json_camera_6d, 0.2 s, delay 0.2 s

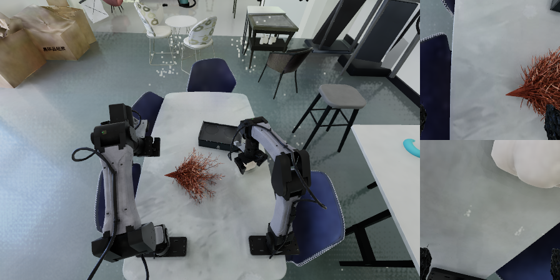R 191 133 840, 8 78 62, 89 -34 31, 94. L -244 38 661, -4 19 98, 100 -3 4, 94. Camera 843, 2 -64 -77
{"right": {"position": [0.191, 0.133, 0.840], "rotation": [-0.446, -0.525, 0.724, 0.891, -0.335, 0.306], "gripper": 0.094}, "left": {"position": [-0.244, 0.038, 0.661], "rotation": [-0.036, -0.981, 0.192, 0.999, -0.029, 0.044], "gripper": 0.094}}

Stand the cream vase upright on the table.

{"right": {"position": [0.189, 0.099, 0.871], "rotation": [-0.403, -0.737, 0.542, 0.915, -0.309, 0.260], "gripper": 0.094}, "left": {"position": [-0.244, 0.038, 0.661], "rotation": [-0.036, -0.981, 0.192, 0.999, -0.029, 0.044], "gripper": 0.094}}
